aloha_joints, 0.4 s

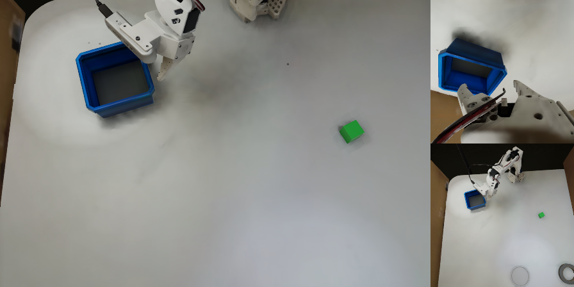R joints 47 -9 14 55 -91, 161 -192 95, 33 -36 -87, 78 62 3, 60. Camera 474 -108 610, -33 0 -94, 8 100 -3
[0.826, -0.152, 0.247, 0.965, -1.585, 0.52]

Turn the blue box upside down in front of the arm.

[1.179, 0.484, -0.603, 1.445, -1.621, 0.43]
